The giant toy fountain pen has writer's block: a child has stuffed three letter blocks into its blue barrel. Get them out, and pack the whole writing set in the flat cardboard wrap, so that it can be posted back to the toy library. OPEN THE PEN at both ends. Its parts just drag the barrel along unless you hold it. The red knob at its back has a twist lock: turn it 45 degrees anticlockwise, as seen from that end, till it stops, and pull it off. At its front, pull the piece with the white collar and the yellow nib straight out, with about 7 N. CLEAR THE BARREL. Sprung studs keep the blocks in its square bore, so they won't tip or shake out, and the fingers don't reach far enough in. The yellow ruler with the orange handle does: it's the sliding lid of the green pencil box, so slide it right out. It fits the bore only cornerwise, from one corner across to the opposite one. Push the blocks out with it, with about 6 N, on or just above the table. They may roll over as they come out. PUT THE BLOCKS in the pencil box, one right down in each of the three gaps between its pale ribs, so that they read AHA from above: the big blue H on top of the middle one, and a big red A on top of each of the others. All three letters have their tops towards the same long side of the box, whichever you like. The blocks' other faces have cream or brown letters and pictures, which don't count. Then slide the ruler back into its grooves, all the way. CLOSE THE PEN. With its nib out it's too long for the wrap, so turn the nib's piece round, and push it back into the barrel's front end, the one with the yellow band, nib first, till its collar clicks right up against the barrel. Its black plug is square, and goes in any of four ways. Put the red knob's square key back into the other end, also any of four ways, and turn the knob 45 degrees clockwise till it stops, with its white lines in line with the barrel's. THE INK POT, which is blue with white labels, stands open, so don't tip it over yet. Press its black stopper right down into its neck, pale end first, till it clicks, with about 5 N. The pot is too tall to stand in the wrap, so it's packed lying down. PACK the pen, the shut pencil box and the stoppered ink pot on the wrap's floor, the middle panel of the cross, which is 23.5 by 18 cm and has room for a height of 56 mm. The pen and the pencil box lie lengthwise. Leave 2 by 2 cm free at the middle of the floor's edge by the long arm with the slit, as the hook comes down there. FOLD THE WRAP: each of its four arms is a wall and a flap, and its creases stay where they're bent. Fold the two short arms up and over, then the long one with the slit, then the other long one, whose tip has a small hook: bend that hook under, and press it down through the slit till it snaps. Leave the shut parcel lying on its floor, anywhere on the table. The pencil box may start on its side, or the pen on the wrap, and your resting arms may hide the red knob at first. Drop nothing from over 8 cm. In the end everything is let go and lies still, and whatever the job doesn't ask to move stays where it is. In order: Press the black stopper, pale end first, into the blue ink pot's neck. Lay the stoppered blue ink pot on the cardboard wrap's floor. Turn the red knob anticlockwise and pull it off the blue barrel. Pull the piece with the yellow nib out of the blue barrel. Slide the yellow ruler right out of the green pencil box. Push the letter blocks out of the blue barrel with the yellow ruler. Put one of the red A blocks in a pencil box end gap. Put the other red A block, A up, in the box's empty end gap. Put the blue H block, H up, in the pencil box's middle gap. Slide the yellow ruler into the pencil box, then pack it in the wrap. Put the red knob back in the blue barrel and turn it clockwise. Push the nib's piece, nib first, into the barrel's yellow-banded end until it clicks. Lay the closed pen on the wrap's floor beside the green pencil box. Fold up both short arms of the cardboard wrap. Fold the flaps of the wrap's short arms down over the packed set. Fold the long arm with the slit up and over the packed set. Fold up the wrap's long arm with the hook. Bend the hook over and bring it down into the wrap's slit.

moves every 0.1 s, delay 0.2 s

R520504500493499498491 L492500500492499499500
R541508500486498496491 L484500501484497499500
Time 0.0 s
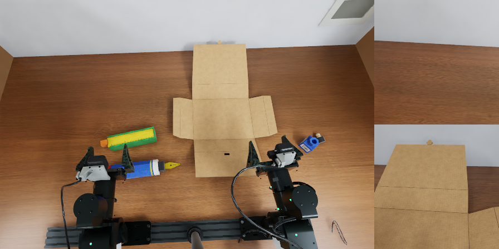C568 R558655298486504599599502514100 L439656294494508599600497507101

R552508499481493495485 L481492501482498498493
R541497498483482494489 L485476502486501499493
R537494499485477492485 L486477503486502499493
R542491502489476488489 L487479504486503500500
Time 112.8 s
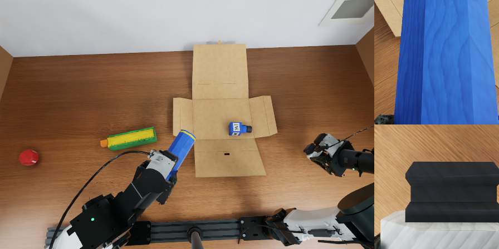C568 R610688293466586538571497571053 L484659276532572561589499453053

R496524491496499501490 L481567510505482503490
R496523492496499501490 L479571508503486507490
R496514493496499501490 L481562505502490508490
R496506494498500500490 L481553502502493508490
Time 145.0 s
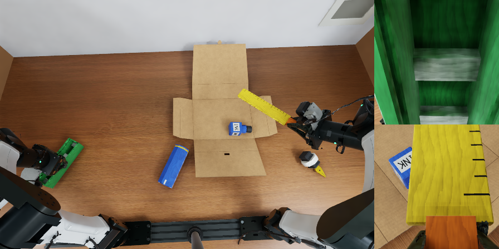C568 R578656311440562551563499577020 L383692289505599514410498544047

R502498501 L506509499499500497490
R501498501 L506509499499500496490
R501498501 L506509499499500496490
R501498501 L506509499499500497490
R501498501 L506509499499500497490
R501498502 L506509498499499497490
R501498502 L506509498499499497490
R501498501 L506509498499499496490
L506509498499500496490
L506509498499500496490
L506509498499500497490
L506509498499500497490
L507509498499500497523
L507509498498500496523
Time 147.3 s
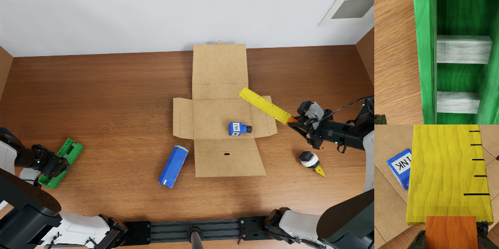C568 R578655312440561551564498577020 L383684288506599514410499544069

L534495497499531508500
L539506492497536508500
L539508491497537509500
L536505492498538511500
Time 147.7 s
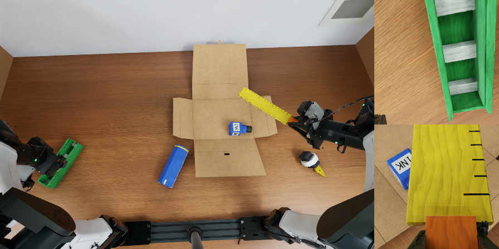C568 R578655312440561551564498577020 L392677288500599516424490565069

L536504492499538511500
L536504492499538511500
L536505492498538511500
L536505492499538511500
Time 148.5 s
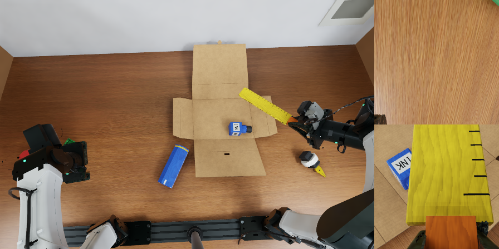C568 R578655312440561551564498577020 L416675285492596525494474596069

L534506492501536512500
L534506492501536512505
L534506492501535513505
L534506493501535513500
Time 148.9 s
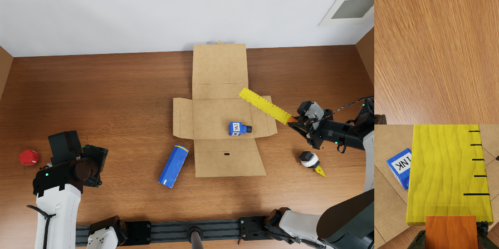C568 R578655312440561551564498577020 L429674284492594534533471590072

L534506493502534513500
L533506493502533513500
L533506492503533513500
L532506493504532513500
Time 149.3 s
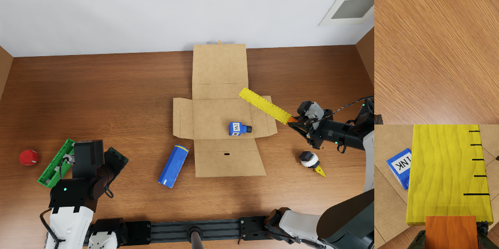C568 R578655312440561551564498577020 L442673283496591542567471568074

L532506493504531514500
L532506493505531514500
L531506493506530514500
L530506494507530514500
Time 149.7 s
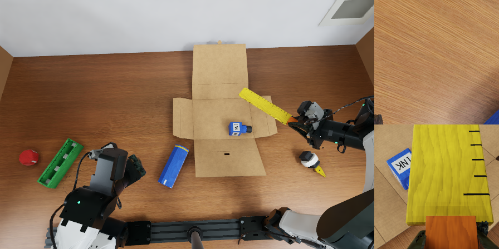C568 R578655312440561551564498577020 L455672281504587550590475536074

L531506494507530515500
L530509494507530516500
L530511494506530517500
L526509495509529516500
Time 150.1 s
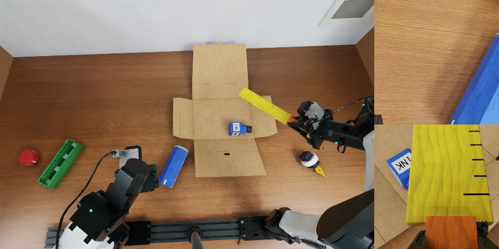C568 R578655312440561551564498577020 L468670279515581556598482501074

L525506496512530514500
L523513498509525514500
L524520500505520514500
L516525504501512512500
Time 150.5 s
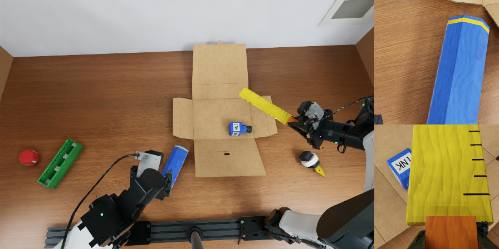C568 R578655312440561551564498577020 L479669279526575561595492470074

L506531507498506510500
L499524504498503507500
L498514500499503505500
L498511498498502504500
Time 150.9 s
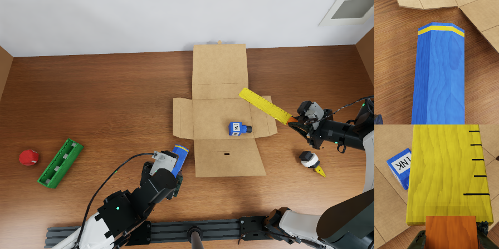C568 R578655312440561551564498577020 L484674281527575560592498461074

L499511498498502503500
L499511498498502503500
L498511497498502503500
L498511497497502503500
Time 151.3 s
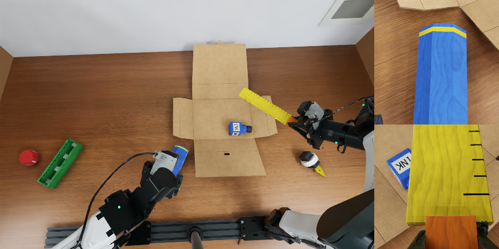C568 R578655312440561551564498577020 L484674281527575560592499461074

L498511497497501503500
L498511497498501503500
L498511497498501503500
L498511497497501503500
L498511497497501503500
L498511497497502503500
L498511497498502503500
L499511497498502503500
L502523504497502503500
L506534512496502504500
L506545515495502506500
L504547512494503507500
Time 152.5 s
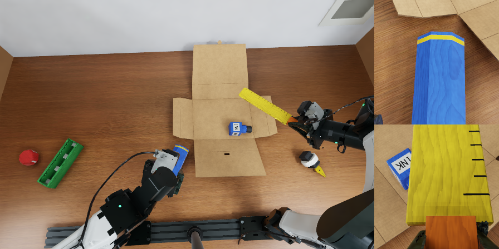C568 R578655312440561551564498577020 L486675285528573562592498461074

L502538506495504505500
L501532504495504505500
L501530503495504504500
L500527501495503504500
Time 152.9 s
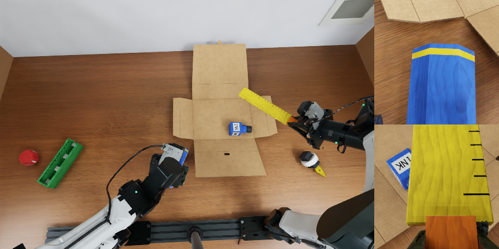C568 R578655312440561551564498577020 L488685290526575561592499461074

L499526499495503504500
L499524499496503504500
L498522498496503504500
L498522497495502504500
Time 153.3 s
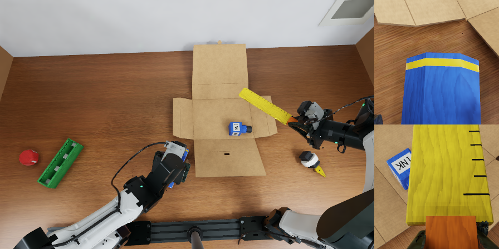C568 R578655312440561551564498577020 L490688293526575561592499461074

L498521497496502503500
L498521498496502503500
L497517497497502502500
L496514496497501503500
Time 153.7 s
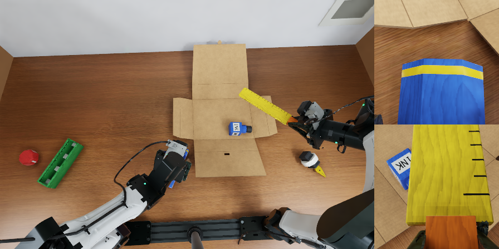C568 R578655312440561551564498577020 L490691295526575561592500461074

L496512495497502503500
L497512494496502503500
L497513494496502502500
L497512494496502502500
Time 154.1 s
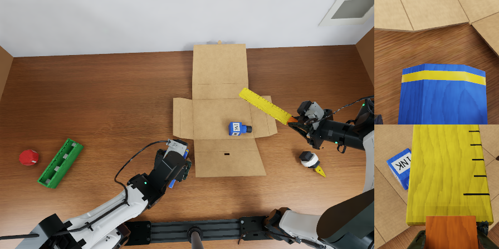C568 R578655312440561551564498577020 L490691295526575561592500461074

L497512494496502503500
L497512494496502503500
L497512494497502503500
L497512494496502503500
L497512494496502503500
L497512494496502502500
L497512494496502502500
L497512494496502502500
L497512494497502503500
L496515493496502503500
L495517492495502504500
L496518491495502504500
L496515493496502503500
L496513493497502503500
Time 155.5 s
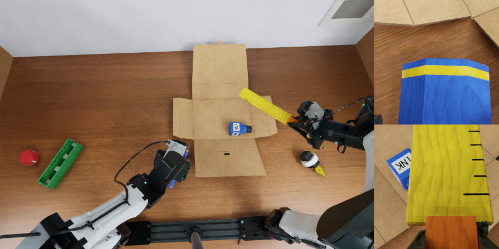C568 R578655312440561551564498577020 L490693294526576560592500460074

L497511494497502502500
L498510495497502502500
L499506497498501501500
L499502499499500501500
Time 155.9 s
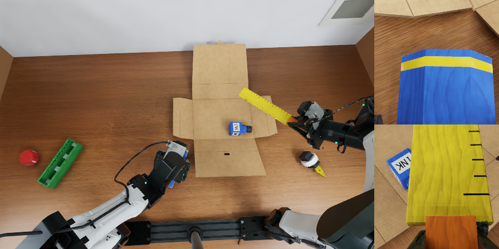C568 R578655312440561551564498577020 L489693294525577559592501460074

L499502499
L500503499
L500502499
L500502499
L500502499
L500502499
L500502499
L500502499
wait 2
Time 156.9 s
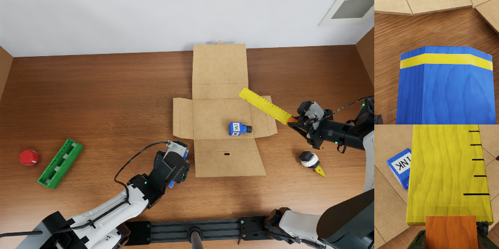C568 R578655312440561551564498577020 L489694293525577558592501460074

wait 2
L501501500500500500460
L501501500500500500460
L501501500500500500460
L501501500500501500460
L501501500500501500460
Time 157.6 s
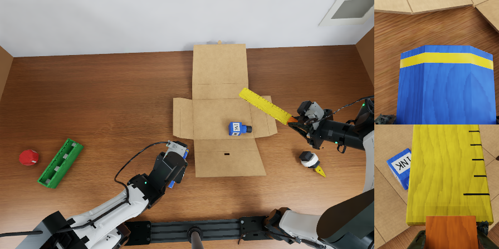C568 R578655312440561551564498577020 L489694293525577558592501460053

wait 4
L500483501
L501464501
L500449504502502498490
L503438512506503494490
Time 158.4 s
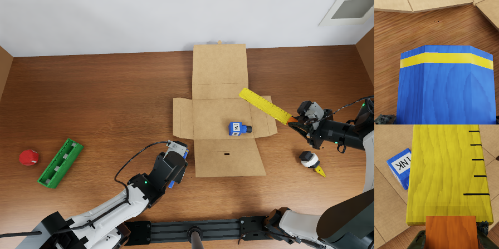C568 R578655312440561551564498577020 L488693291522581554591503459053

L503452514510512493490
L501474509511522496490
R484514488493494502500 L500488503511530499490
R469528476486487505500 L501496497510534501490
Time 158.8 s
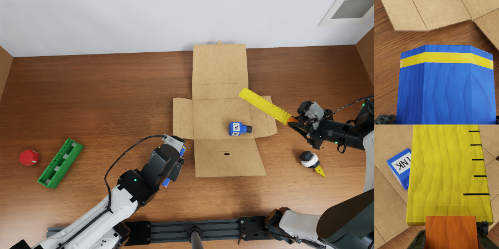C568 R578655312440561551564498577020 L486680295529577557589501453053

R460537469482482505500 L502500495509537502490
R458542467482480504500 L504500496509538501490
R461539466483479502500 L506494499511539500490
R462538465483479502500 L508489502512540499490
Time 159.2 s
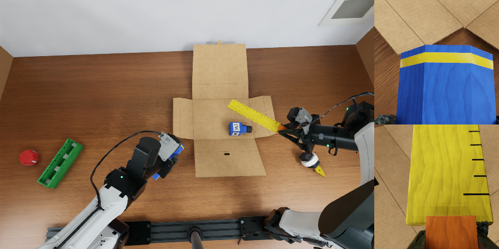C568 R568662304429563532552516584020 L484681297543574551571506430053

R463537465483479503500 L508485504514540498490
R463536465483479503500 L509480506516540497490
R466531468483481503500 L509479506517540496490
R469527471484483502500 L508480505518539495490
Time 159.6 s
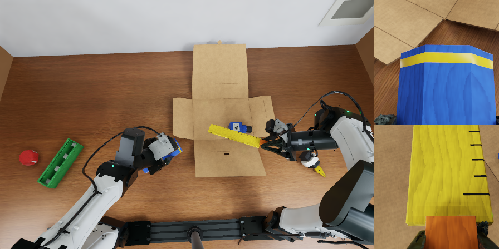C568 R556673296422563505533534588020 L482683298557573537545510411053

R472519480492490501500 L508481506519539495490
R472512486498495500500 L507481506519539495490
R474507492 L505488509518533494490
R474501494 L503494512518528494490
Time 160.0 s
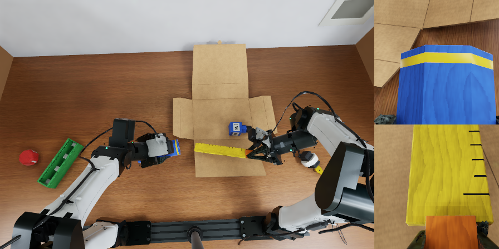C568 R547680291422562489520542589020 L481683298568570519512515402053

R483499498 L503505505513518494490
R492499500497502500500 L505512497509512494490
R497499500 L506511495506507494490
R497499500 L505513490501504495490
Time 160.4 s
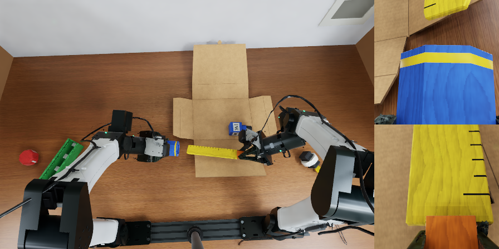C568 R542681291422562488520542589020 L480687301573567513492527404053

R497500500 L504502496501502496490
R497500500 L504491503503501497490
R497499500 L504489503503501497490
R497500499 L504489503503501497490
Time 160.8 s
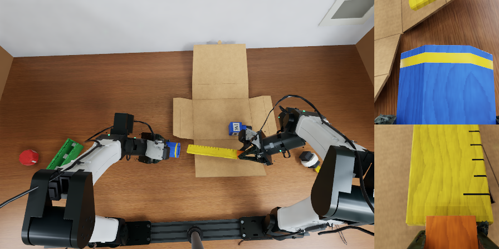C568 R542680291422562488521543588020 L480691300574567512490529405053

R497500499 L504489503503501497490
R497499500 L504489503503501497490
R497499499 L504489503503501497490
R497499500 L504489503503501497490
R497500500 L504490503503501497490
R497500500 L503490503503501498490
R497500500 L502493503
R497499500 L502494503
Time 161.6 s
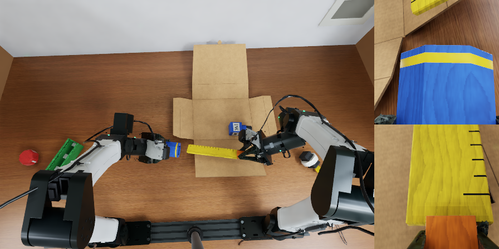C568 R542680291422562488521543588020 L481689300575565512490530405053

R497499499 L501495503
R497499499 L501495503
R498499499 L501495503
R498499499 L501495503
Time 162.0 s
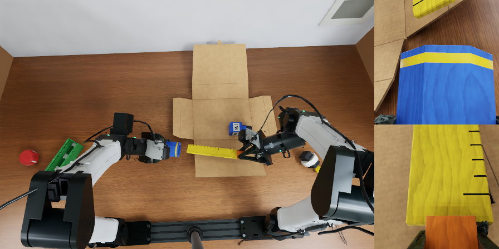C568 R542681291422562488521543588020 L481689300575565512490530405053

R498499499 L501495503
R498499500 L501495503
R498499499 L501495503
R498499499 L501495504
R498499499 L501495503
R498499499 L501497502
R498499499 L500498501
R498499500
hold
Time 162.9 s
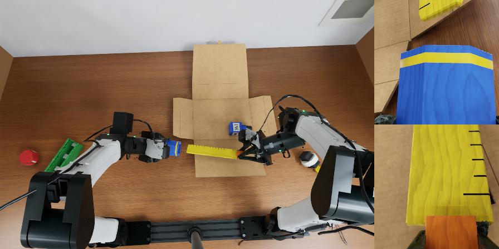C568 R542681291422562488521543588020 L481688301575565513490531405053

hold
hold
hold
hold
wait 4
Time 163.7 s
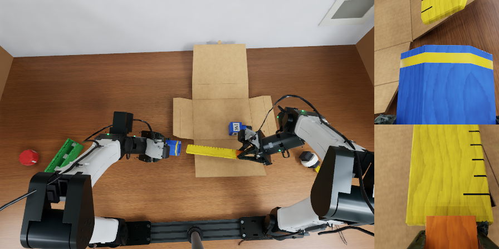C568 R542680291422562488521543588020 L481688301575565513490532406053

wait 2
R499502500498499499500
R498503501497497497500
R499503501497498497500
R502503503498499498500
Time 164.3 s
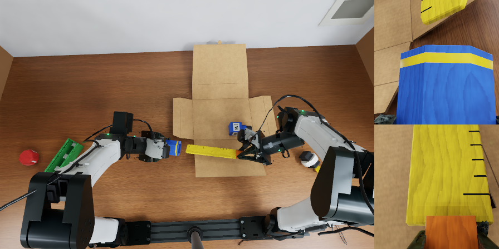C568 R541680291423562487520543588020 L481688301575565513490532406053

R504504503
R504504503
R504504503
R504504503
R504504503
R504504502
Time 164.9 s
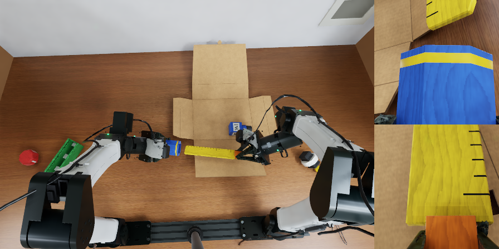C568 R540680291423562487519543588020 L481688301575565513490532406053

R503503500
R502502500
R501501500
hold
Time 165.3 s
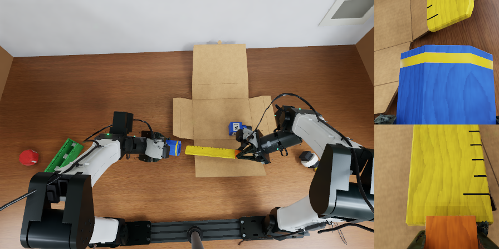C568 R541681292424563485519544588020 L481688301575565513490532406053

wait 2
R497500500
R493501501500501501500
R490501502
R487501501
R485500499
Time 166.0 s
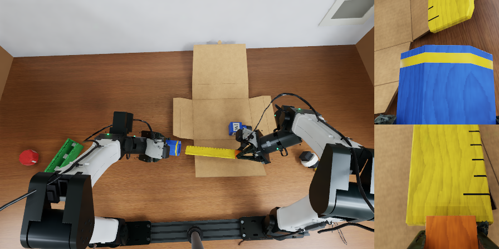C568 R540681292424564486520543588020 L481688301575565513490532406053

R485500499
R485499498498501503500
R485499497498502503500
R484499497498502503500
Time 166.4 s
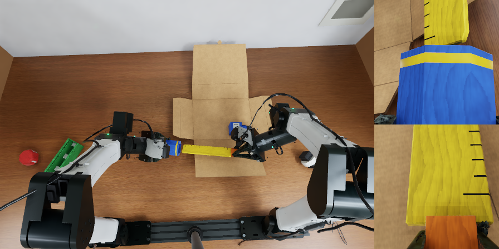C568 R537682293425565485520543588020 L481688301575565513490532406053

R485499496498502503500
R487499494498501503500
R486498494498501503500 L502499499
R485498494498501503500 L503498499
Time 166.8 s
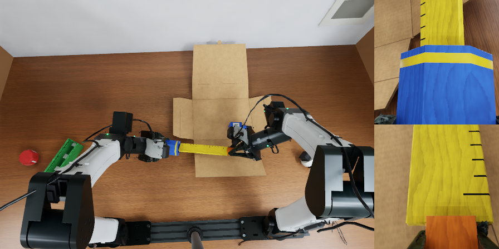C568 R534683295425565486521543588020 L480689301574566514490531406053

R484498494499500504500 L504497498
R485497493499500504500 L506496497500502496490
R487496493499500504500 L508495497500502495490
R489496492499500505500 L509494496499502495490
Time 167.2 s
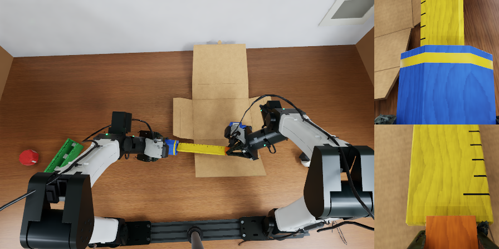C568 R533684295426566486522543587020 L479690302572568515491531405053

R490496492500500505500 L509494496499503494490
R490496492500499505500 L510494496500503494490
R490495492500499505500 L510493496500503494490
R490495493500499505500 L510493496500503494490
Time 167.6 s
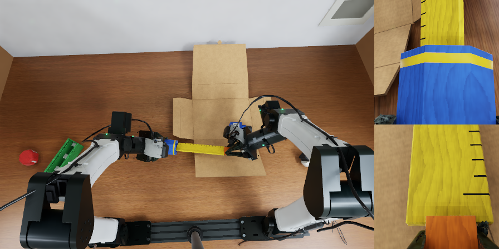C568 R532684295426566486522544587020 L478690302571568516491531405053

R490495493500499505500 L510493496500503494490
R490495493500499505500 L510493496500503494490
R490495493500499505500 L510493496500503494490
R490495493500499505500 L510493496500503494490
R491495493501499505500 L510494496500503494490
R491495494501499504500 L510494496500503494490
R491495494501499504500 L510494496500503494490
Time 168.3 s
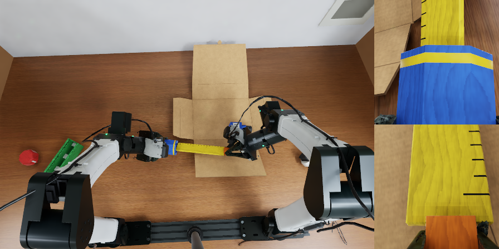C568 R532684295426565486523544587020 L478690302571569516491531405053

R491495495500498504500 L510494496500503494490
R491495495500498504500 L510494496500503494490
R492495496501498504500 L510493496500503494490
R492495496501498504500 L510493496500503494490
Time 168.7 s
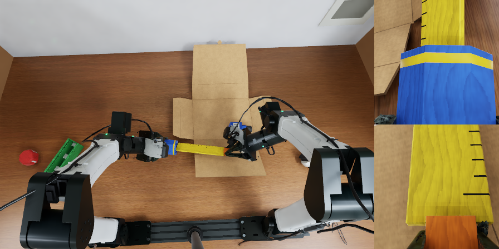C568 R532684295426566487524544586020 L478690302571569516491531405053

R492495496501498505500 L510493496500503494490
R492495496501498505500 L510493496500503494490
R492495496501498504500 L510493496500503494490
R492495495501498504500 L509494496500503494490
R492495495501498505500 L509494496500503494490
R492495496501498505500 L509494496500503494490
R501496496499500504500 L509494496499503494490
R510497496498502503500 L509494496499503494490
R515497503500501502500 L509494496500502494490
R518499510503500500500 L507496497500502496490
R518501511504499499500 L504498498
R519502509504499498500 L501500498
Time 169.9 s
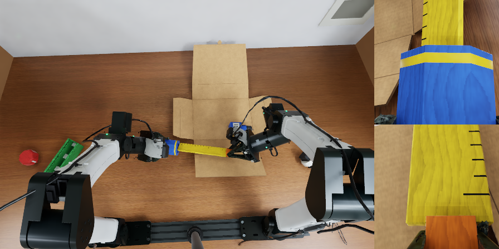C568 R534682293424563486524548585020 L481688302575565514490532406053

R521501506503499498500 L500502499
R522501505503499498500 L497504500
R523502504503499497500 L494507501499498504490
R522503504504499497500 L491509503499497506490
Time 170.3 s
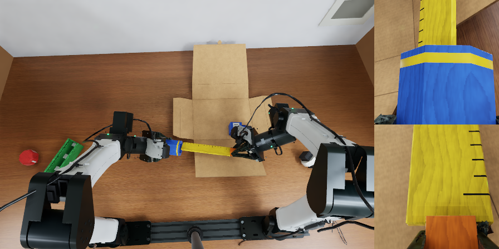C568 R538682294423562486523548585020 L483686300579560512489532406053

R518503504503499497500 L489511504500496508490
R512503502503498497500 L488512504500496509490
R507502499502497498500 L487513504500496509490
R505501497502497498500 L487513505499496509490
